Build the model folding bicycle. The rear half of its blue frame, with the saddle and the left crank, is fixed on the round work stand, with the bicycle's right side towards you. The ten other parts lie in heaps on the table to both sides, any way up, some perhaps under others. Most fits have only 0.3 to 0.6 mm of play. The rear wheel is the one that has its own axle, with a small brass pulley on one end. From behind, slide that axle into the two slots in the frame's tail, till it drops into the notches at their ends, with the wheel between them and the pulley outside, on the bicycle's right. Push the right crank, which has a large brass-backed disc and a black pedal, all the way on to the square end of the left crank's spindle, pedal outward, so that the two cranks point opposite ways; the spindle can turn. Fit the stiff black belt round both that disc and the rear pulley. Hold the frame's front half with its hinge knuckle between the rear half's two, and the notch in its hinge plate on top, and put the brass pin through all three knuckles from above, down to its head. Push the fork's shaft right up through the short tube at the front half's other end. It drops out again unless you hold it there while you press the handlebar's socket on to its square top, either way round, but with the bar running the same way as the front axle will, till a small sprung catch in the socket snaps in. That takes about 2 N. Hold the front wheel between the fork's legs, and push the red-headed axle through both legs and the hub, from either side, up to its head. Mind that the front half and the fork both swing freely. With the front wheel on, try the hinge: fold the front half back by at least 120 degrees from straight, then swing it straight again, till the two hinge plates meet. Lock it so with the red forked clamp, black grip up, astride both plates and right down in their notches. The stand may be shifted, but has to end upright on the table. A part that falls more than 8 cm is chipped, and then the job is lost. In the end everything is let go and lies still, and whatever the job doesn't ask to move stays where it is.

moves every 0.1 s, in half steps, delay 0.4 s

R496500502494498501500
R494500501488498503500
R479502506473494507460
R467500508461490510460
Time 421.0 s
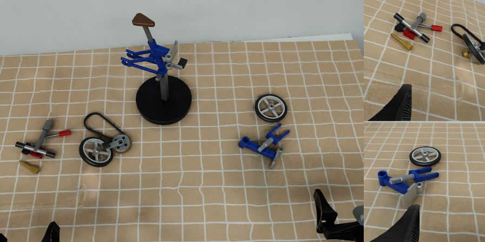C561 R578662307488538592599502512100 L436662289499540592595472513100

R442500518444488516460
R421502525431488522460
R389508536420496527471
R368512541414504530487
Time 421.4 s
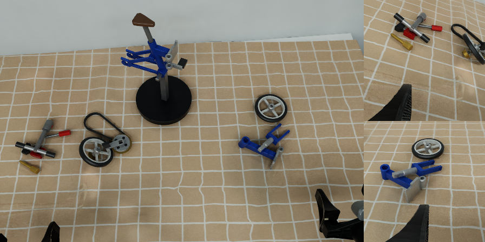C561 R577663307486546587599504514076 L436662289499540592595472513100

R350518547414518530500
R341520550418524527500
R329524549424536528500
R329524549429542524500
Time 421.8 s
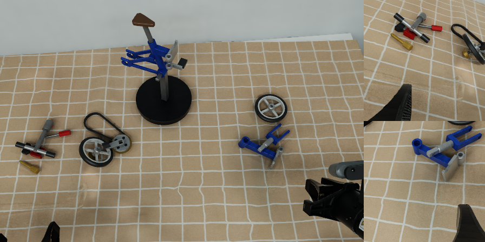C561 R563663312473574562596522515026 L436662289499540592595472513100

R330524547435548523500
R334522546437552523500
R338522542441552521500
R340522540443552522500
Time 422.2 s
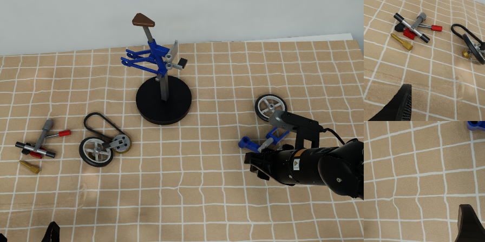C561 R538666321467590529592537488025 L436662289499540592595472513100

R345520539447550520500
R349520539449550520500
R355520538451546521500
R357518536451544521500
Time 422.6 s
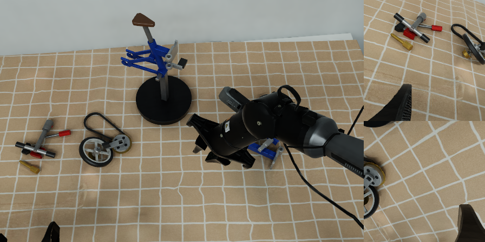C561 R510669331461592509578538450025 L436662289499540592595472513100

R374518530458538519500
R389516524462532518500
R420514511470524513500
R443510506479516510500
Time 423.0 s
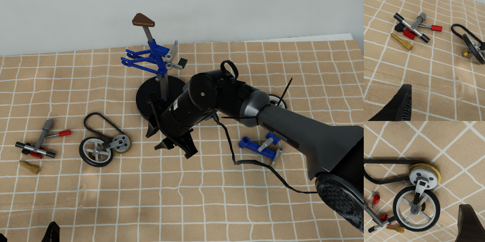C561 R486672339451587498556530423025 L436662289499540592595472513100

R470506499487508507500
R484504496492502503500
R493502493
R495502493
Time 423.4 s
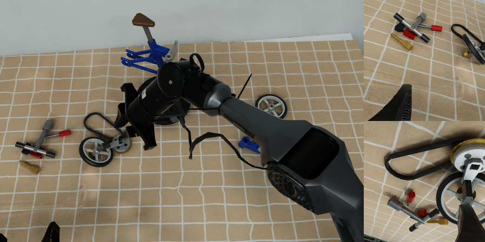C561 R469675345442581493538520410025 L436662289499540592595472513100

R497504494
R497504494
R498504496
R498502496
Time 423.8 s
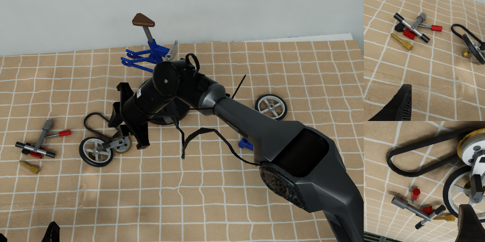C561 R466675345440580492536518408025 L436662289499540592595472513100

hold
hold
hold
R493516495498502500500
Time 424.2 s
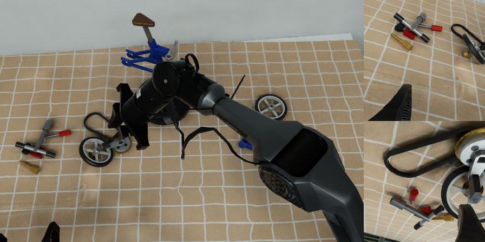C561 R466676345440580491536517408025 L436662289499540592595472513100

R485530492494502497500
R479540492494502497500
R479540494
R482530496
R484522500
R485512504
R487510505
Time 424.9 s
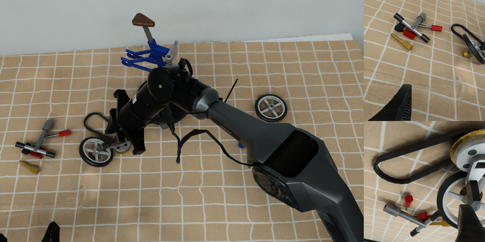C561 R464681343441580488536513408025 L436662289499540592595472513100

R487510507
R487510507
R485512506
R489510505
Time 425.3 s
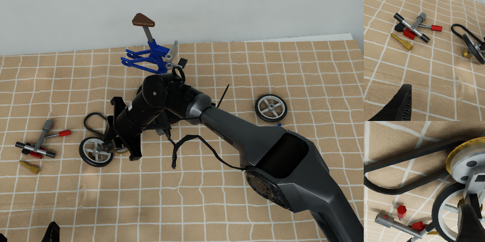C561 R462685341442581487537512408025 L436662289499540592595472513100

R491504505
R495500506
R497498508
R497498508
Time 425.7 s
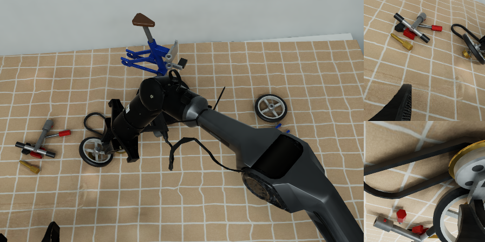C561 R460687341442581487536512408025 L436662289499540592595472513100

R497498508
R497498506
R500500504
hold
hold
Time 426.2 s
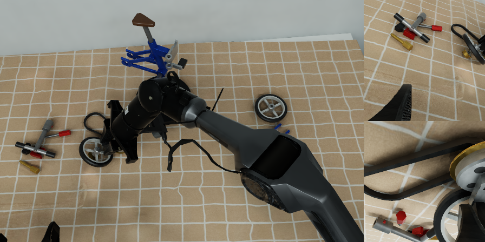C561 R460687341442580488536512408025 L436662289499540592595472513100

hold
hold
R502500500500500498475
R502500500500500498475
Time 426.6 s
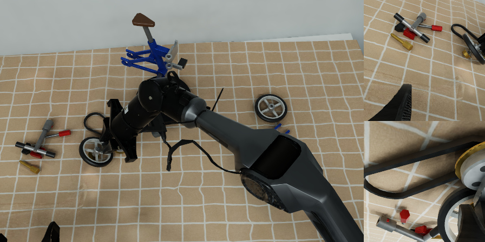C561 R460687342441580489535513407025 L436662289499540592595472513100

R500500500500500500489
R502504498500500498494
R502502498500500498494
R502502500500500498494
R502480498
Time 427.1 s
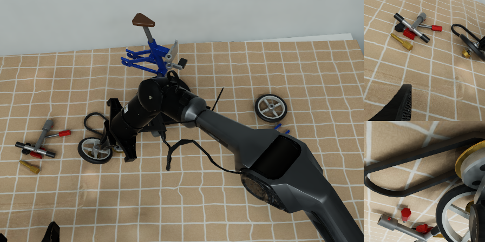C561 R459687342441580489535513407007 L436662289499540592595472513100

R502460496
R502442498
R500426498
R496434498
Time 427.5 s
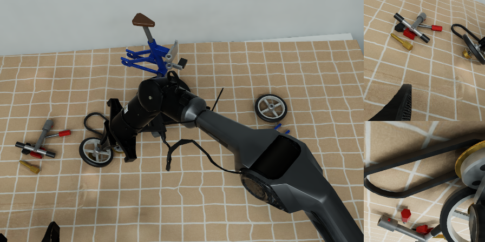C561 R459687342441580489535513407007 L436662289499540592595472513100

R496452500
R498472500
R498478500
R498480500
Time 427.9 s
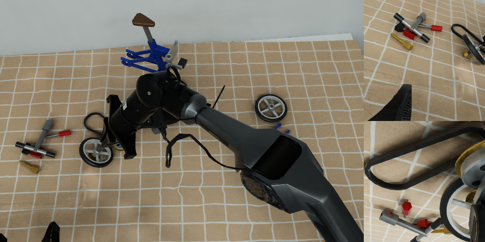C561 R460682342443581489535511407007 L436662289499540592595472513100

R498480500
R498482500
R498484500
R498490500
hold
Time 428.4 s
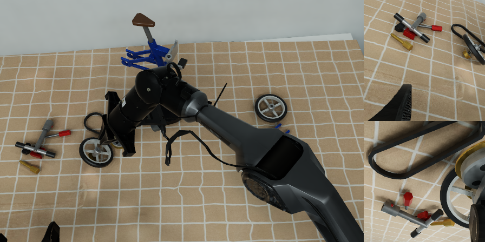C561 R460680342443581489535512407007 L436662289499540592595472513100

hold
hold
hold
hold
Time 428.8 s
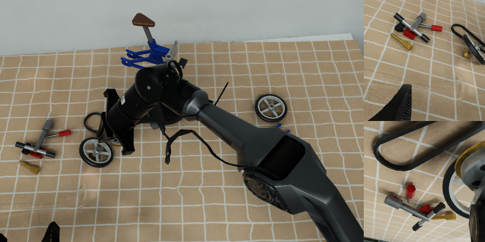C561 R459677342442581489535513407007 L436662289499540592595472513100

hold
R503500506504502504494 L502498502494500501500
R505496511505504509494 L502496502488502503500
R508490519516510516494 L507486513475508505500
R507484523526516523494 L512478519465512508500
R514476536543524527494 L520466540458522511500
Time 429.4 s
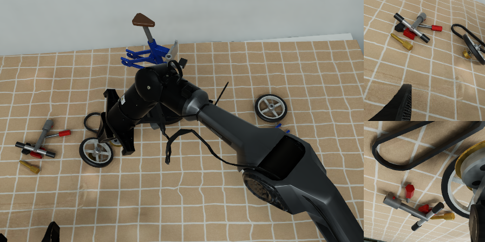C561 R460677342442581489535513407007 L435662289499540592595472513100

R521470547557532527494 L521464549458526513500
R516478538544524519494 L517470544471526509500
R522476541555526512494 L524464555481536504500
R531474546567532510494 L536454569490550501500
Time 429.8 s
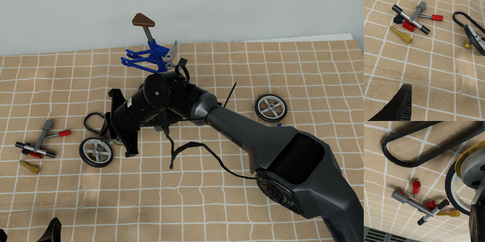C561 R462676343436577499530523407007 L437660291501553585597477513100

R539468551582538505494 L543438583504562500500
R542462553590540502494 L544432588518566498500
R544464551587542494494 L541432585532566498500
R547466550582542489494 L541430581543562497500
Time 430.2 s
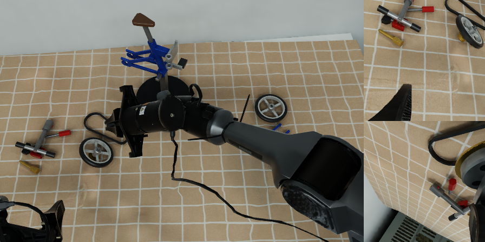C561 R465672348431566528513551415007 L439655299509567574599485501100

R543470543572540484494 L538432575551556496500
R542486537563540481494 L534434570555550494500
R539494531555538480494 L527440559553540494500
R535494526548538481494 L522446553549532495500
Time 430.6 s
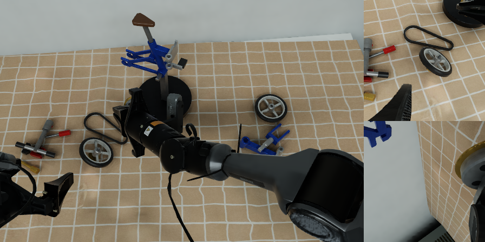C561 R469666354439542567498584445007 L445645313534560572593487466100

R531492526542534487494 L516458538537522496500
R529492525538532488494 L515466526529516495500
R529496527527524491494 L511476513517510494500
R527500529521518494494 L509484507509506495500
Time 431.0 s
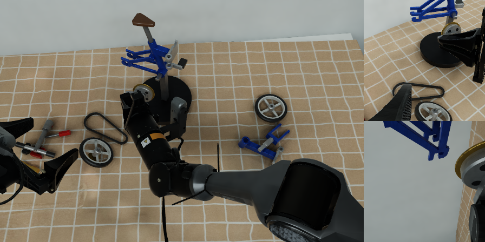C561 R474662359456520588498597477007 L449637324553541574581499442100

R521504525513512495494 L508488503505504494500
R516504518509508495494 L506490503503504494500
R514506516507506495494 L506490503503502494500
R515506512505506494494 L506492503501504494500
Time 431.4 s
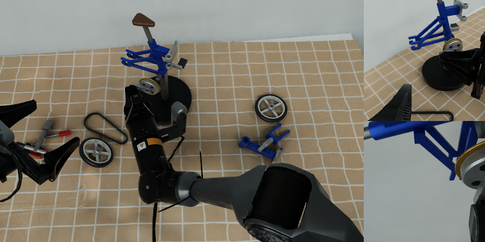C561 R476661363469505595499600494007 L450634328559530575577507437100

R513506510505504494494 L506492503
R513506510505504494494 L504494500
R513506510505504494494
R511506507505504494494
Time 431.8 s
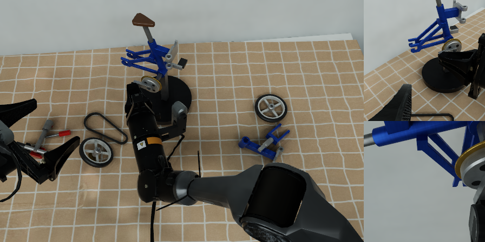C561 R477660364471503596499600497007 L450633328559529575577507436100

R506504505
hold
hold
hold
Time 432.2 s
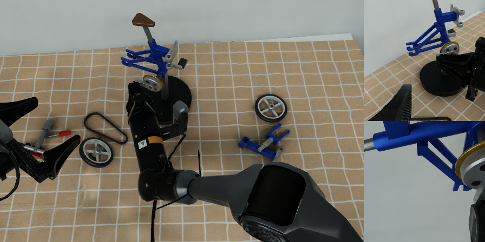C561 R478661365473502596499600498007 L451632328561528574576507435100

hold
R504496500
R506496501500502500494
R508494501500504500494
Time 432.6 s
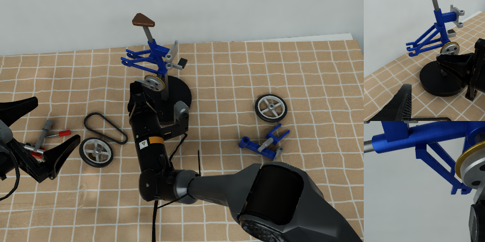C561 R478661365473501596501600499007 L451632328561528574576507435100

R510492501
R508494501
R508494501
R508496501
R508496501
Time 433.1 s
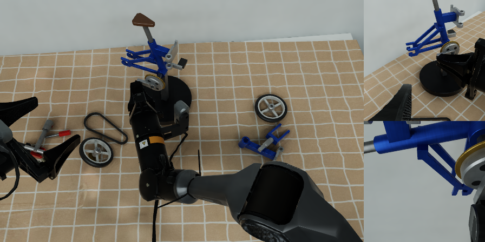C561 R479661365474501596502600500007 L451632328561528574576506435100

R506496501
R506496501
R506496501
R504496498
R502496500
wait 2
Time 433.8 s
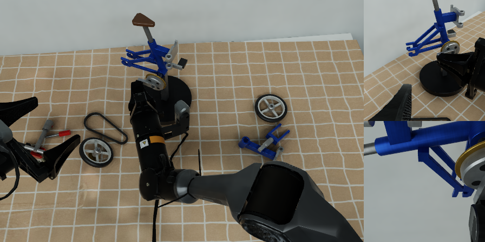C561 R479661366474501597502600500007 L451632328561528574576506435100

hold
hold
R498498500
hold
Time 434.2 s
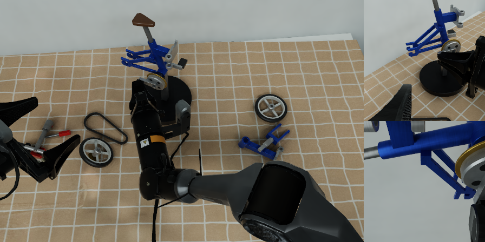C561 R480660366475501597501600499007 L451632328561528574576506435100

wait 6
R498498502
hold
R500500502
hold
hold
R502500504
R501502506
R501502506
R501500506
R502500504
hold
hold
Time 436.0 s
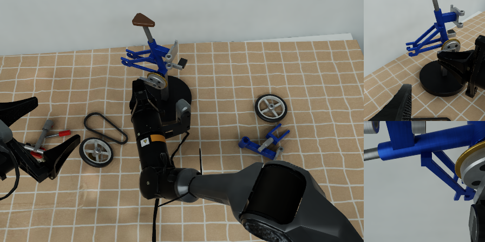C561 R480660366475501597502600499007 L451632328561528574576506435100

hold
hold
hold
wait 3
R500500502
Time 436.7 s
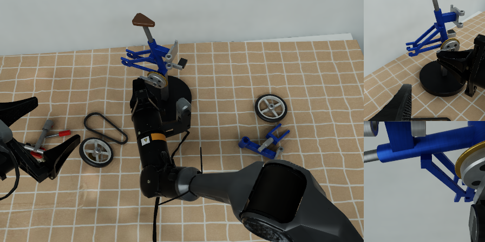C561 R480660367475501597502600499007 L451632328561528574576506435100

R503502506
R505502513
R506502515502502500494
R506502515
R506502515
R506502515
R503502510
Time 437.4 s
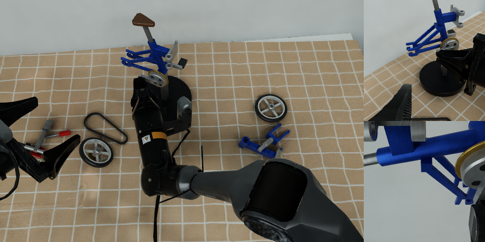C561 R480660368475501597501600499007 L451632328561528574576506435100

R501502506
R502502504
R502502504
R502502504
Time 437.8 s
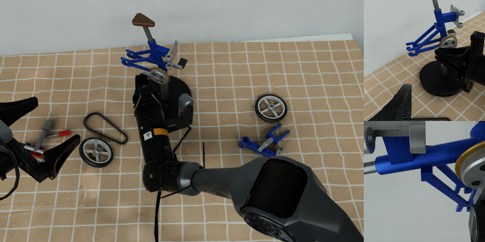C561 R481660370475501597501600499007 L451632328561528574576506435100

R502502504
R500500500
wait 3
R500500500500500500533
R500500500500500500533
R500502500500500500524
R498504498498498498505
R498506496
R498506496
R498506496
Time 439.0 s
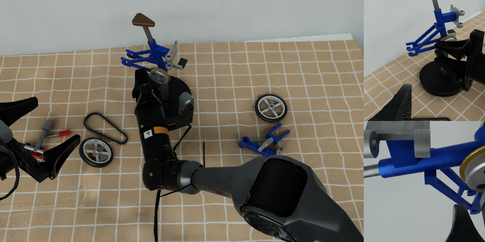C561 R481659370476500597500600500036 L451632328561528574576506435100

R498506496
R498504498
hold
hold
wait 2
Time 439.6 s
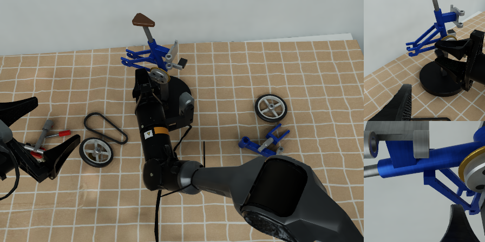C561 R482660370476500597501600500038 L451632328561528574576506435100

hold
hold
hold
hold
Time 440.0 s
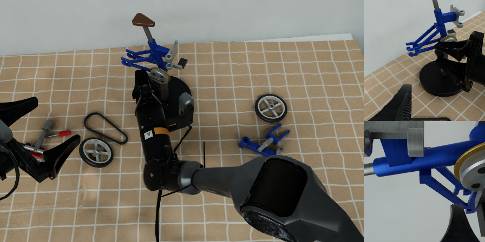C561 R481660370475501597501600499038 L451632328561528574576506435100

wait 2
R499500494
R499500490
R502500480496498502500
R505500472494498501500
R504502462491494495500
R505506458487492490500
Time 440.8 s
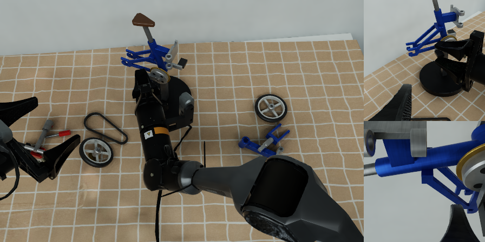C561 R481660370475501597501600499038 L451632328561528574576506435100

R501514460483488476540
R496520463482484462540
R491526471480476445540
R487532476479468433525
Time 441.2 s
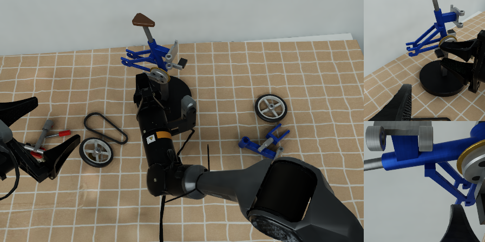C561 R482659366473504596504600497038 L451632328561528574576506435100

R483536476480456425513
R480540478483448422500
R481542476488438424500
R477542473492428427500
